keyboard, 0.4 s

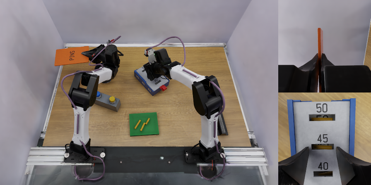R 67 901 631, -42 73 54, 80 0 60, 54. L -308 776 684, -84 1 54, 0 100 0, 4. Camera 979, -1 87 49, 100 1 0

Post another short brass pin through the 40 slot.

R> d2 r34 s57 k13 e11 x1 L> x4
